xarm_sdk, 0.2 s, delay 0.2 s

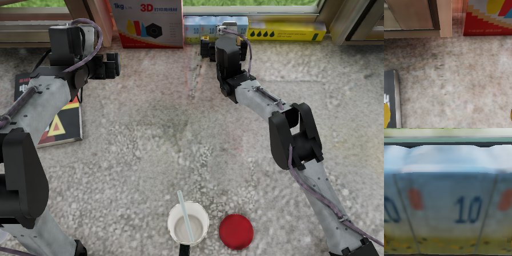R 695 -58 39, 97 -1 -24, -1 -100 0, 94. L 520 310 144, 75 0 -66, 0 -100 0, 94. Camera -9 42 800, 44 0 -90, 0 -100 0
right.set_servo_cartesian([694.9, -57.5, 39.1, -179.8, -75.9, -0.5])
right.set_gripper_position(847)
left.set_servo_cartesian([520.1, 309.8, 144.4, -179.9, -48.3, -0.2])
left.set_gripper_position(846)

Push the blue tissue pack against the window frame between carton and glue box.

right.set_servo_cartesian([708.0, -58.8, 34.0, -181.8, -76.3, 1.4])
left.set_servo_cartesian([520.2, 309.6, 144.6, -179.8, -48.3, -0.2])
left.set_gripper_position(848)
